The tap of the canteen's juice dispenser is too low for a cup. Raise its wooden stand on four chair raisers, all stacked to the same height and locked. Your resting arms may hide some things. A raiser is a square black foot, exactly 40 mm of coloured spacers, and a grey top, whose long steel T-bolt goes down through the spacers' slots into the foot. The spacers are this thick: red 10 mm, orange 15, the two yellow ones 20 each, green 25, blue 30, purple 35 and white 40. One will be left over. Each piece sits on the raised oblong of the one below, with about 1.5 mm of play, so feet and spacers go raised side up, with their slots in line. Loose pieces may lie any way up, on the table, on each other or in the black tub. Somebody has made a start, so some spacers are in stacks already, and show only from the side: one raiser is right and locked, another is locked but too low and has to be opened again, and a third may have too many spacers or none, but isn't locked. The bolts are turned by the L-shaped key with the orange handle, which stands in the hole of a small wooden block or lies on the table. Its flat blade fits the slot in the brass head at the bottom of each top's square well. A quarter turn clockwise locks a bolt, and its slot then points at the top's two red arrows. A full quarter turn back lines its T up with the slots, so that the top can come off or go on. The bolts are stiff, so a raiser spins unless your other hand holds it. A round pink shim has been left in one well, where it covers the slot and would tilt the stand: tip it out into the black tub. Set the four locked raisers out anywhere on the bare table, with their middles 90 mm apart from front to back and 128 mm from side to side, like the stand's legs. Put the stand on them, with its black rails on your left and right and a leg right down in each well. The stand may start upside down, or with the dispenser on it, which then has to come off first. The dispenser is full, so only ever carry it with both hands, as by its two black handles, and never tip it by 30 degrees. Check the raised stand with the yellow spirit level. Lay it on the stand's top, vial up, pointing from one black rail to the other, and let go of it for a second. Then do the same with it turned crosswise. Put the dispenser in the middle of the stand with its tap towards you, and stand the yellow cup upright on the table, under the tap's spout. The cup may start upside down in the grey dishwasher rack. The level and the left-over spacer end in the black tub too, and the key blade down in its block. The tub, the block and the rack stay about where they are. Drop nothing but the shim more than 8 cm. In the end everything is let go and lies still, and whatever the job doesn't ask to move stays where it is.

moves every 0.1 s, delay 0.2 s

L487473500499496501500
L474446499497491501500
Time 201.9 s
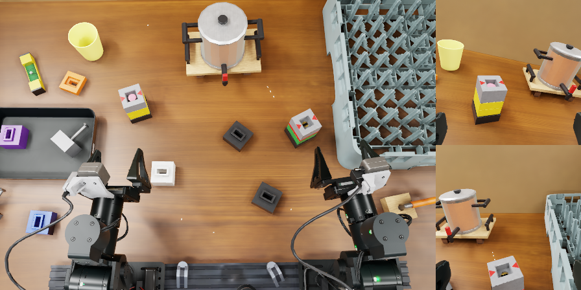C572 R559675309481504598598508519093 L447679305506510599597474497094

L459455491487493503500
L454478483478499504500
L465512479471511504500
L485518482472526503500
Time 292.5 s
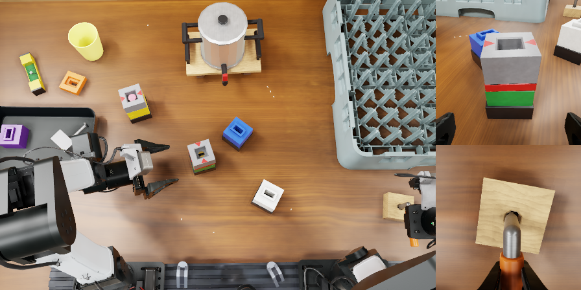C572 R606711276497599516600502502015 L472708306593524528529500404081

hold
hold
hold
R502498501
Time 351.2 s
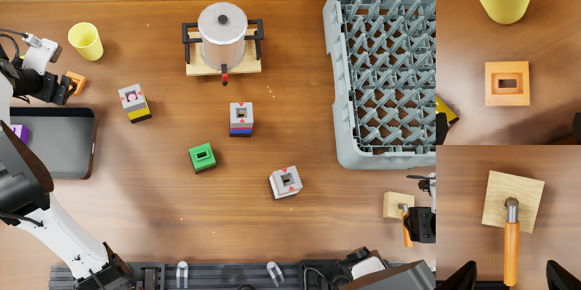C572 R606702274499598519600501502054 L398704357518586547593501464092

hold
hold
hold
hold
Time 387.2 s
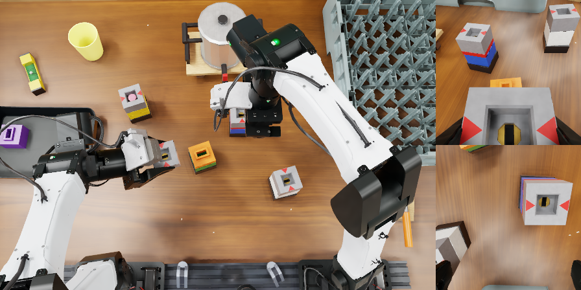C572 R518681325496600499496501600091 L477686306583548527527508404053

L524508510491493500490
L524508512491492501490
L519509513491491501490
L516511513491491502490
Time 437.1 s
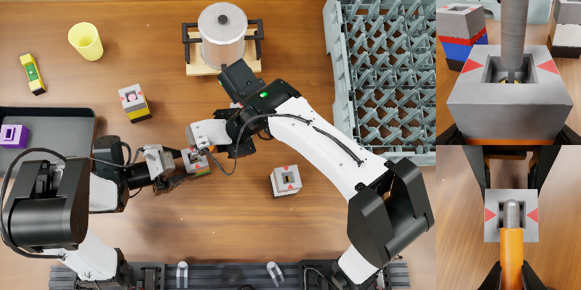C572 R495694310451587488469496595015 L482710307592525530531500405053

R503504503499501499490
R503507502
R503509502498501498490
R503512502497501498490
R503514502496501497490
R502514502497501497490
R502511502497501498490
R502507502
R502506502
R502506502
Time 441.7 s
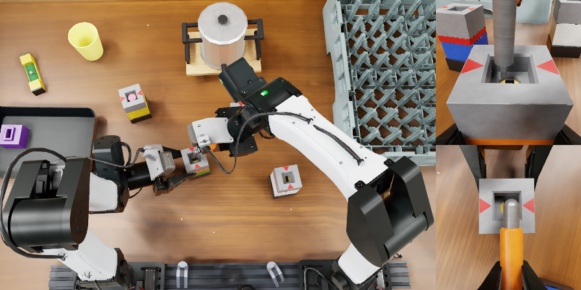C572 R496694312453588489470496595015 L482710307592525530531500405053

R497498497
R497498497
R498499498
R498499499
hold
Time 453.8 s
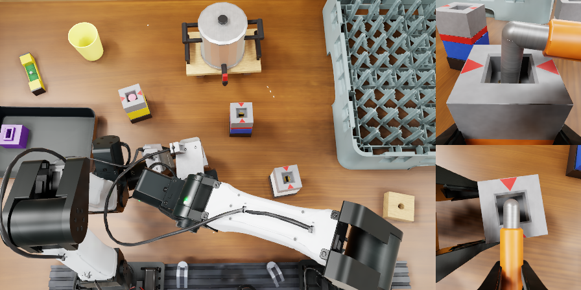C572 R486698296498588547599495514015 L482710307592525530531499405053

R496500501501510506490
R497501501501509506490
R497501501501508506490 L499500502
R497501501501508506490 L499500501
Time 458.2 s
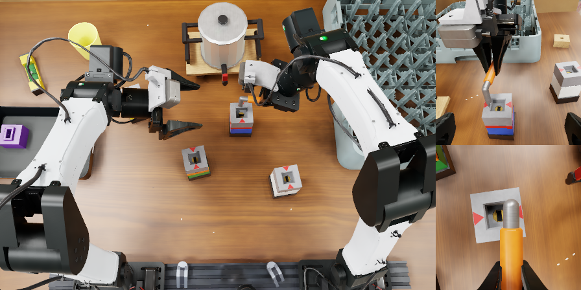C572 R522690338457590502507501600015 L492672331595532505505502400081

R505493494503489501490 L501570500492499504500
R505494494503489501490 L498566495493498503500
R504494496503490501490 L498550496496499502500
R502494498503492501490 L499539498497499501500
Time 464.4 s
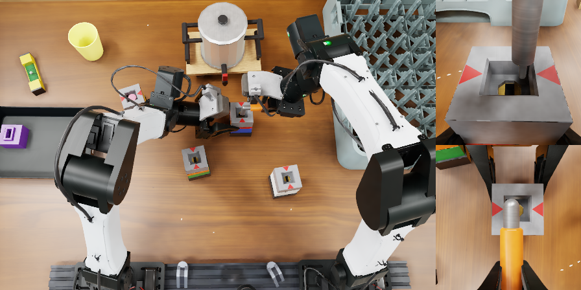C572 R523693335456590499496499600015 L509710336593536506506501400053

R498501506502501501490 L500502499
R498501505 L500502499
R499501504 L500502499
R499501503 L500502499
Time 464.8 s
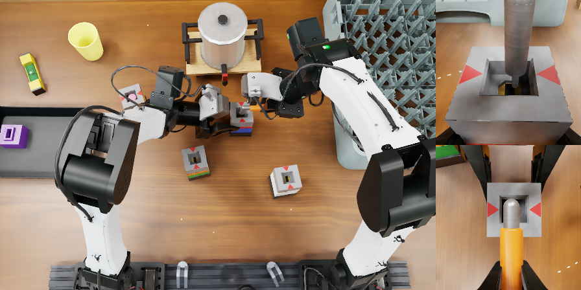C572 R523694335455589501496497600015 L509710336593536506506501400053

R499501503 L499502499
R499501503 L499502499
R499501503 L500502499
R499501502 L500502499
R499501501 L500502499
L499502499
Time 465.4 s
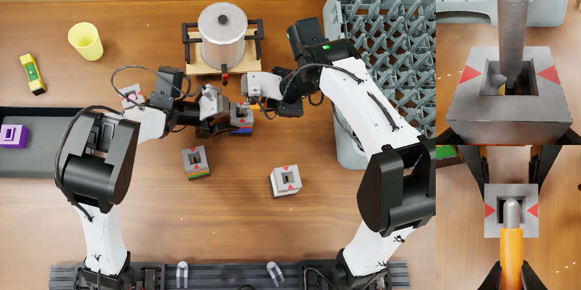C572 R523694336455589502496496600015 L509710336593536506506501400053

L499502499
L499502499
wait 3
R501504500
R501507499499500499490
R501510498497500499490
R501511498497500499490
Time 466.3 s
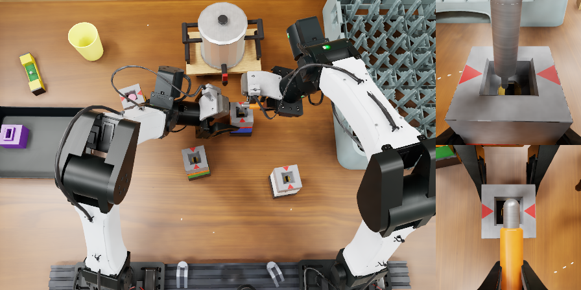C572 R523694336455589502497496600015 L509710336593536506506501400053

R501513499496500499490
R501515498495500498490
R501514498496500498490
R501511499497500499490
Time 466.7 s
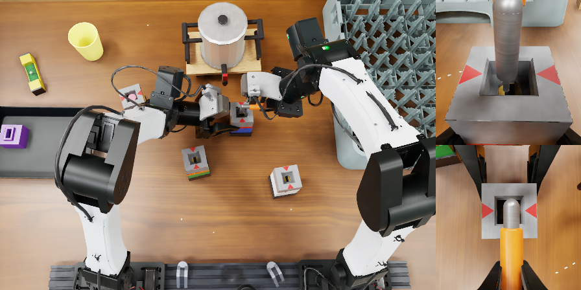C572 R523696336455589501497497600015 L509710336593536506506501400053

R501508499
R501508499
R501508499
R501508499
R501507499
R501505499
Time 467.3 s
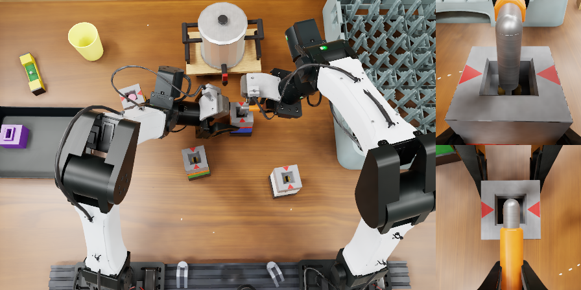C572 R523697336456590500497499600015 L509710336593536506506501400053

R500503499
hold
hold
R499501491499506498490
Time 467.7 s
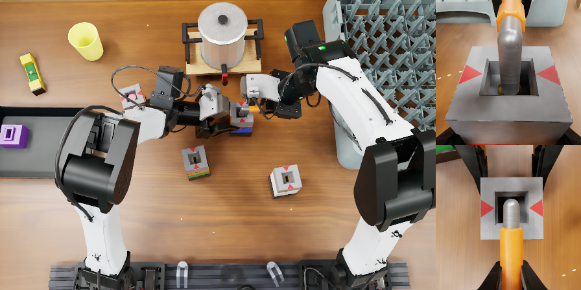C572 R523698336456590499497500600015 L509710336593536506506501400053

R498500482498512496490
R499500478498523496490
R498501476497529495490
R496501476495533496490
R495502478494536497490
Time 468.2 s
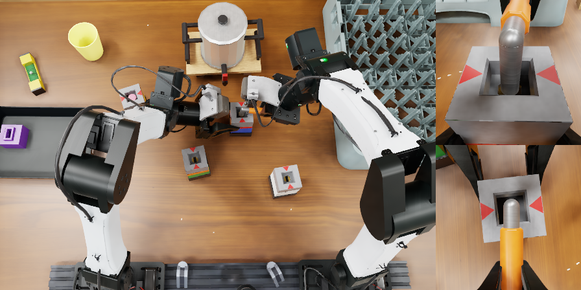C572 R523698334456590510514496599015 L509710336593536505505501400053

R492502480494538499490
R491502480494538500490
R489502483495539500490
R487502485495539501490
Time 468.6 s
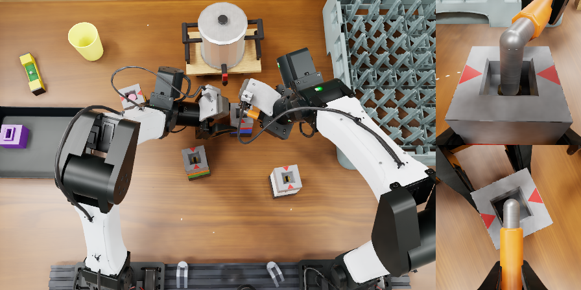C572 R521697330464590523547497588015 L509710336593535505505501400053

R485502487496539502490
R483502490497539503490
R482502492497539504490
R480502495498539504490
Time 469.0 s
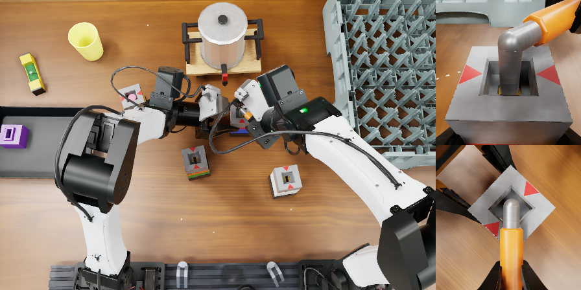C572 R518697326477591534579497561015 L509710336593535505505500400053

R479501498499539505490
R477501500499540505490
R477501503500540505490
R477501504500540505490
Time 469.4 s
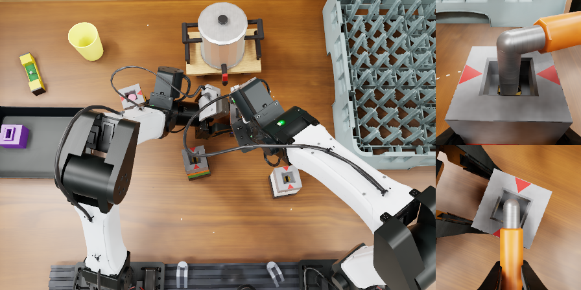C572 R514697325492591540596496527015 L509710336593535505506500400053

R480501505501537506490
R483502505502535506490
R489502504502528505490
R495502502502524504490
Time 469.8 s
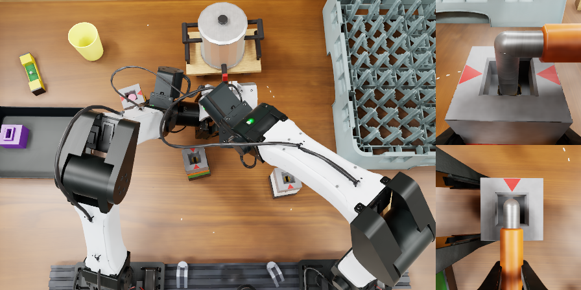C572 R511697324505592540600497496015 L509710336593535505506500400053

R497502502501516503490
R497502501501511502490
R498502501501509502490
R498502501501508502490
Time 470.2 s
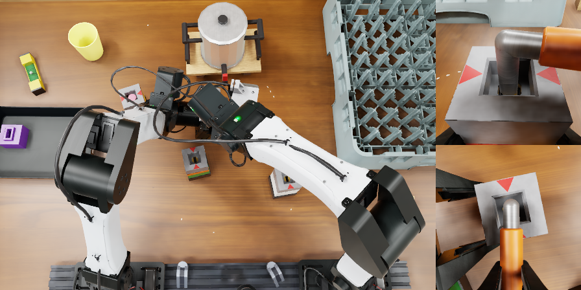C572 R510697324508591540598499483015 L509710336593535505506500400053

R498502501501507502490
R498502501501507501490
R499502501501507501490
R499502501501506502490
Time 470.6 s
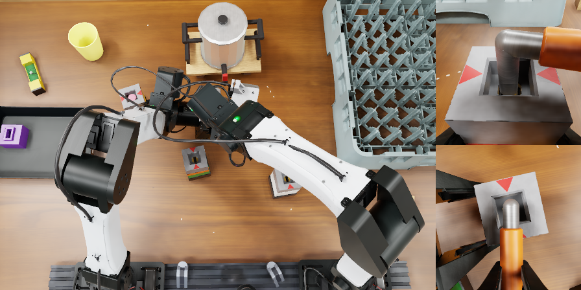C572 R509697324509591540598499481015 L509710336593535505505501400053

R499502501500505502490
R499502501500504502490
R499502501500504502490
R499502501500504502490
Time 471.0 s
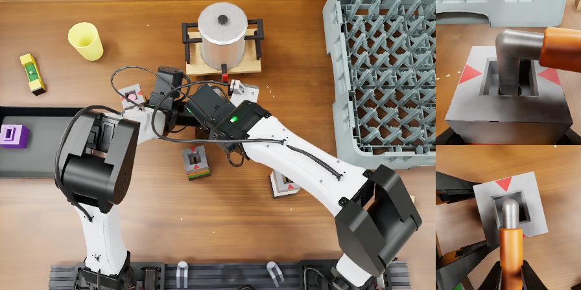C572 R509697324510591540598499479015 L509710336593535505505501400053

R499502501500504502490
R506502499500496501490
R512503497500488500490
R511502496500484499490
R509500498499482499490
R504492501500486500490
R500485504502489501490
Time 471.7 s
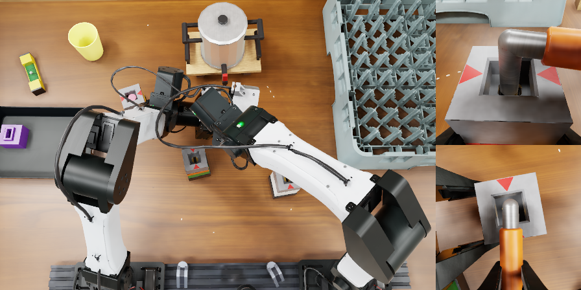C572 R510698324505590543599500488015 L509710336593535505505500400053

R499475505503491501490
R498465506503492502490
R498459505503492501490 L500500500500500500530
R497458505503493501490 L500500500500500500530
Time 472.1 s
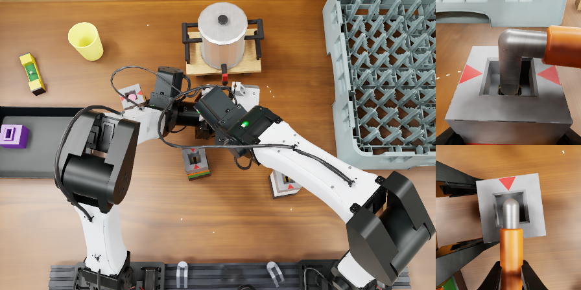C572 R511696324504592540600500491015 L509711336593537506506500400058

R500461504504493501490 L501496500501501498518
R502463504505494501490 L504486500503503495500
R518463495505499500490 L498480501504503494500
R532459488505505500490 L492477503504503494500
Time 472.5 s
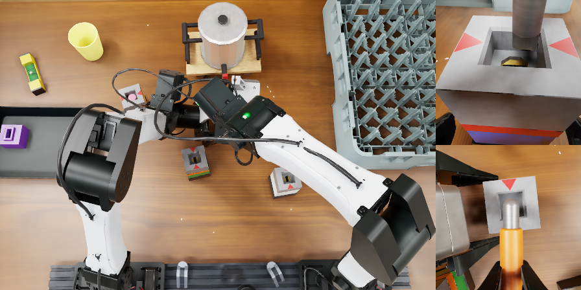C572 R511691323504593537600499492015 L508714336591541508509498400081

R554463478506515501490 L485474504505502495500
R571473470507524501490 L479470508508501495500
R580484466506530499490 L473464510510501495500
R579487468507533499490 L469462509511502495500
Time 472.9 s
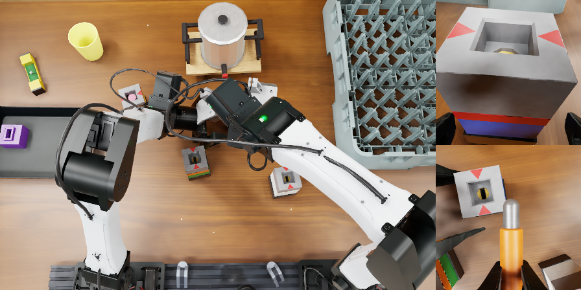C572 R524686315510593534597498477015 L505714335591540506509493401081

R576487470508534499490 L475466506511504495500
R577487469508534499490 L483469506513505494500
R577488468508534498490 L493471507514505494500
R576490467507533498490 L497472510514504494500
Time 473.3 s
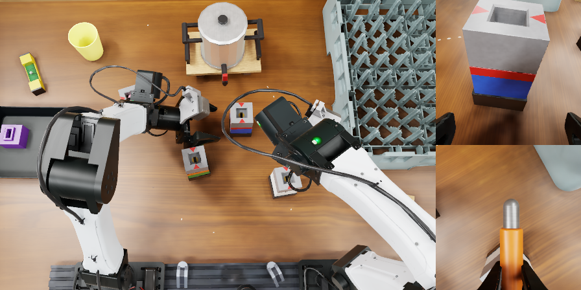C572 R552685302525593526578497437015 L496712332591541503508490401081

R575491465506533497490 L499472512512502495500
R575492463505532497490 L498473512511501495500
R572498460502529496490 L498473512510501495500
R569503456499526495490 L498474512510501495500
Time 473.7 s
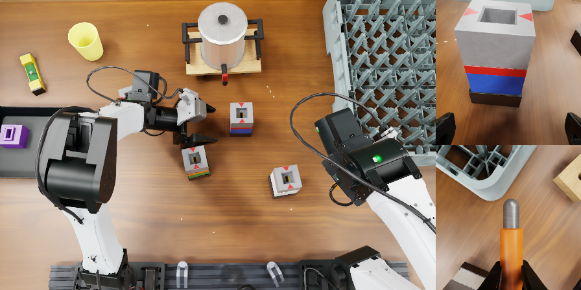C572 R573684292533593517547499412015 L496712332592540503507492401081

R553526460495516496490 L499477510508501496500
R539545466493508497490 L500486505505501497500
R519553481494497498490 L500495502
R506550491495490498490
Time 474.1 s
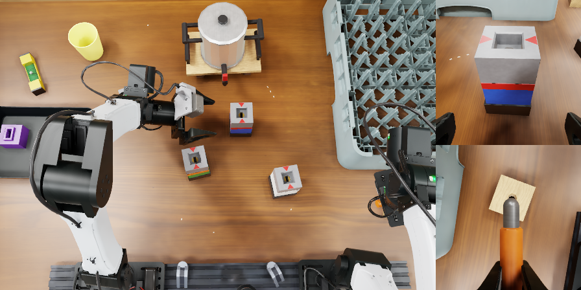C572 R593692280538593503513497401015 L495705335593536505506501400081

R503531504500488497490
R505516510503490496490
R505503509503492496490
R504499502501493497490 L500502500
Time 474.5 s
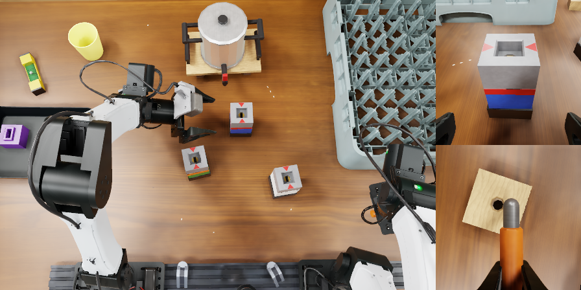C572 R595706281538592504515498401015 L495704335593535505505501400081

R503498499499493497490
R503497500500493497490 L500502499
R503497500500493497490 L500502499
R503497500500493497490 L500502499
R503497500500494497490 L500502499
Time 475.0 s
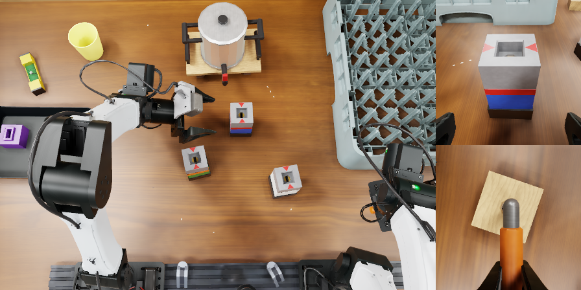C572 R595707282538592505516499401015 L495704335593535505505501400081

R503497500500495498490 L500502499
R502498499499497498490
R502499499
R502499499
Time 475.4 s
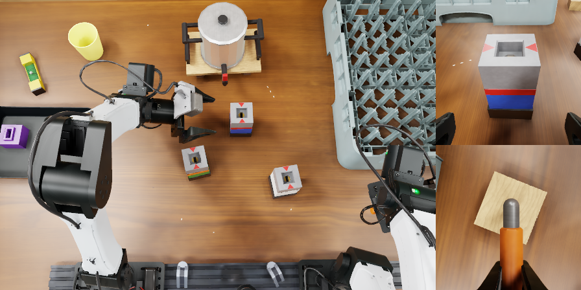C572 R595706282539592508521499402015 L495704335593535505505501400081

hold
hold
hold
hold
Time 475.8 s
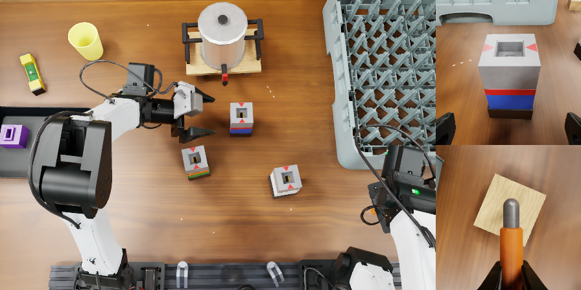C572 R595706282540591507522498402015 L495704335593535505505501400081

hold
R500502502504501499490
R501504504507501499490
R501504503506501499490
R500502501
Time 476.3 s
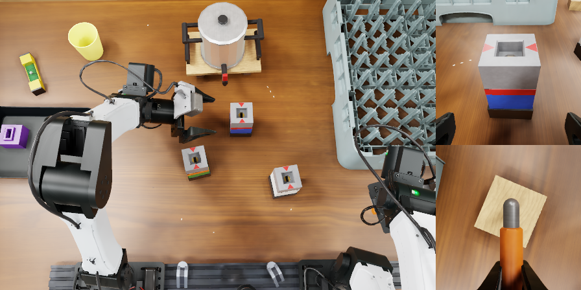C572 R596707282541591510522501402015 L495704335593535505505501400081

hold
hold
hold
R499503500499501501490
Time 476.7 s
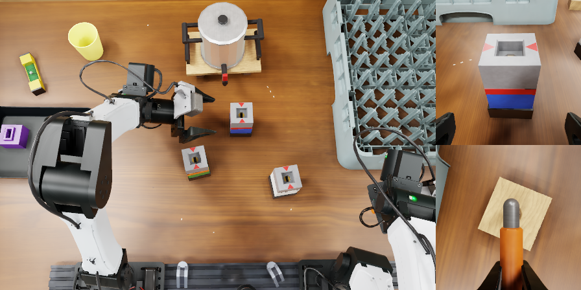C572 R596707283541590512522503402015 L495705335593535506505502400081

R498504500498500501490
R498506498496500502490
R498507497495500502490
R498508497494500502490
R498509498493500502490
R499507499494500502490
R500504501495501502490
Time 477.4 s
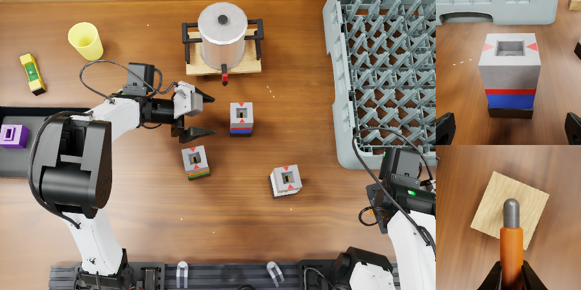C572 R595710281540591506522497402015 L495705335593535506505501400081

R499501503
R499499504
R500497505
R500496505
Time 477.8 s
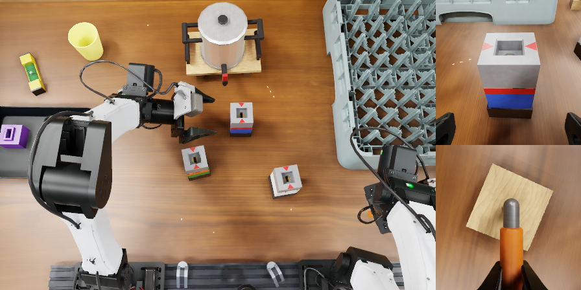C572 R595712280539592501522491403015 L495705335593536505505501400081

R500496506
R500496506
R499497504
R499497503
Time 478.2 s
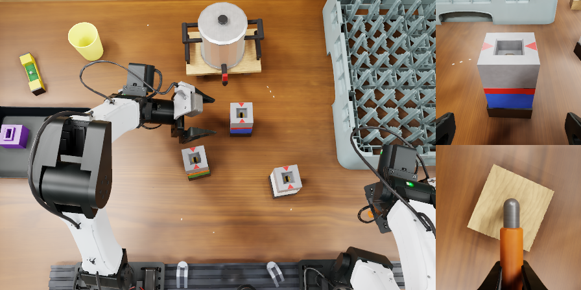C572 R595711281539592501521491403015 L495705335593536505505501400081

R499498502
hold
hold
hold
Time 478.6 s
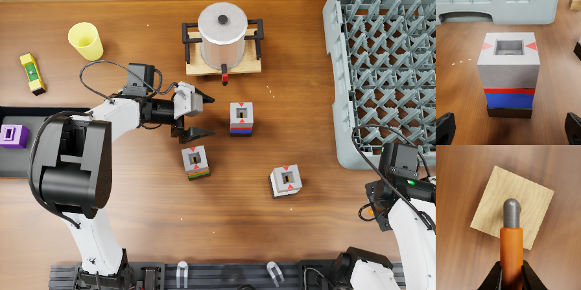C572 R595711282539592501521493402015 L495705335593536505505501400081

hold
R499504498
R499508496501499500490
R499511495502499499490
R498515494
R498515493501498500490
R498515493500498500490
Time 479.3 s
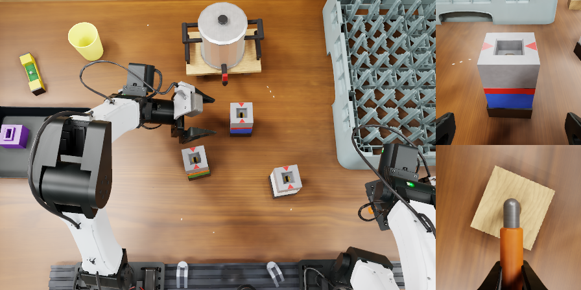C572 R596711283540592505521496402015 L495705335593536505505501400081

R498512495501498500490
R499510496
R499508496
R499508494
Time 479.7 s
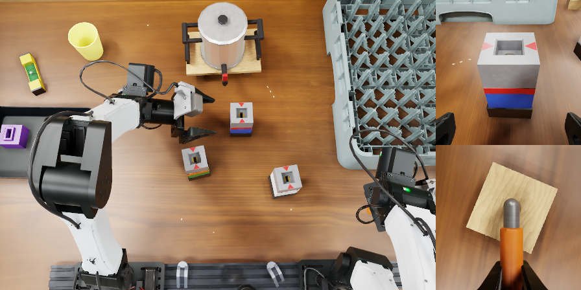C572 R596713283540591508521499402015 L495705335593536505505501400081

R498508493
R498508494
R498508493
R499506494
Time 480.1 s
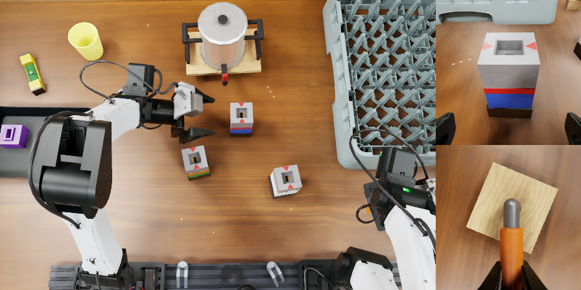C572 R596714283540591508521499402015 L495705335593536505505501400081

R499504496
R499502497
R500501498
R500501498
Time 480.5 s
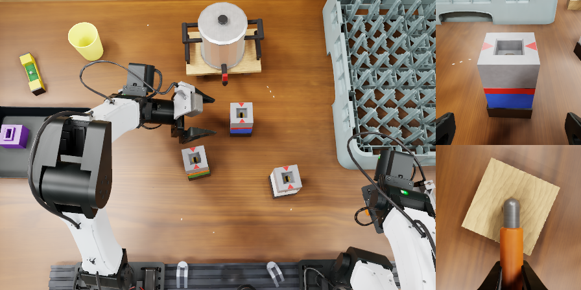C572 R595715282540591508523498403015 L495705335593536505505501400081

hold
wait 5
R500501499500501500540 L498470507504499500511
R500501499500501500540 L496441513508498500511
R500500500500501500527 L475427520509494503506
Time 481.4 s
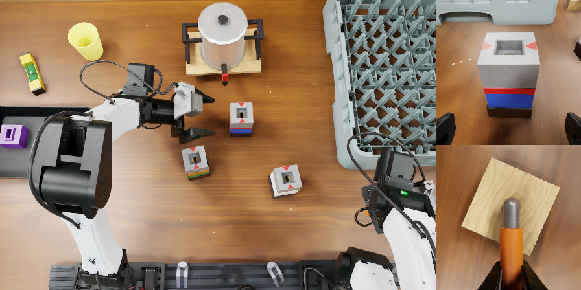C572 R595715282540592507523498403041 L495704334593536504505497400089

R501498502 L455421528511491506500
R495481508504500499500 L431451527509489511500
R490463513507499498500 L421481523507489516500
R487454515509499498500 L418496520508491519500
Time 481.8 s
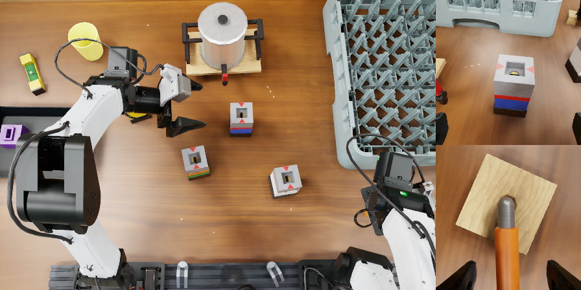C572 R594714280539592505523495403055 L480687338590543512517491402092

R488453515509501498500 L418500520508492520500
R491469504504503498500 L419502518507494521500
R494480499501504498500 L420503516505494521500
R498487501502504498500 L431506511503496520500
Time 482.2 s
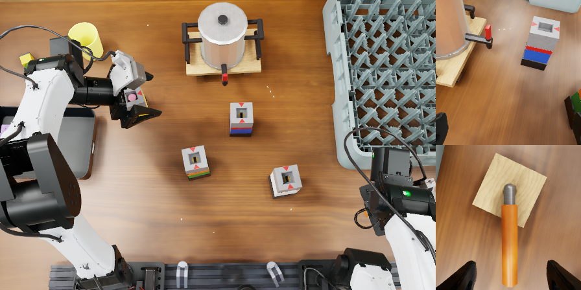C572 R589704280538592506524496403055 L453687341579558522531493405092

R500489506504502498500 L442509506501497517500
R501489509504501498500 L464514503502500513500
R501490509504500497500 L479517503504502510500
R501490509504500497500 L490510503504502507500
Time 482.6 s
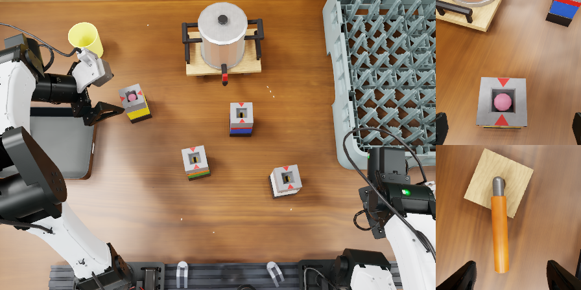C572 R589704278538592504521495402055 L437691342569568524537495407092

R501490508503500498500 L495506500502502504500
R502492506503500498500 L497503499
R501495504 L498502500
R500498501 L498501500
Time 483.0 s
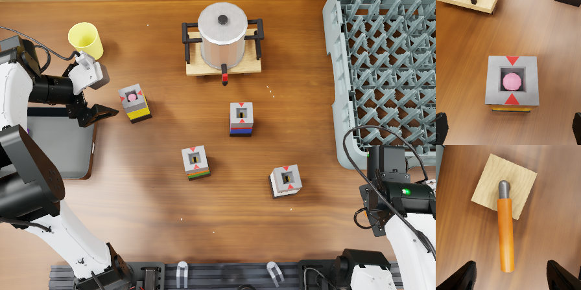C572 R589702280540592507521498402055 L435693343566571525536499407092

L498501500
hold
hold
hold
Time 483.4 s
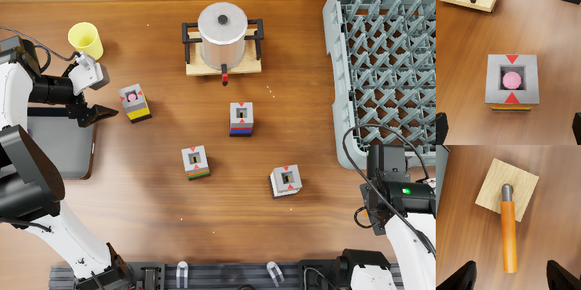C572 R589701280541591507521498402055 L435693343566571525535500406092

L512512497498501499500
L526523494496501498500
L532528497495500497500
L535525502496500498500
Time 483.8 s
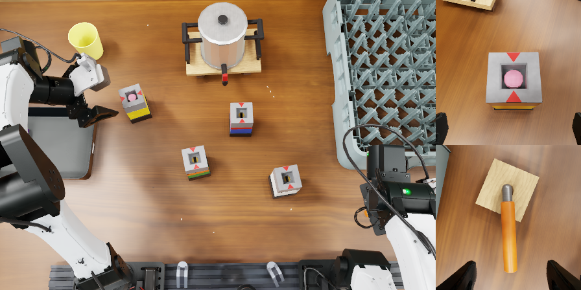C572 R589701280541591507521498402055 L436697342566571525534501406092

L526516508497499498500
L519512508497497498500
L512506508498497499500
L511502506498497499500
